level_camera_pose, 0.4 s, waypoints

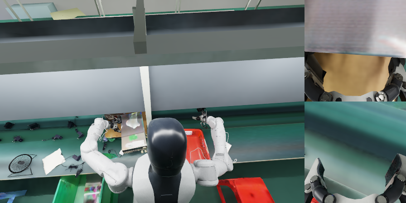R 445 1100 673, -36 60 72, 90 2 43, 120. L -349 1144 575, 65 71 27, 26 13 -96, 120. Camera 1258, -2 79 62, 100 3 0
R611775418464560572590502543120 L413786394565571527526513404120

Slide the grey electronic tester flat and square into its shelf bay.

L419785395567570523521512403120
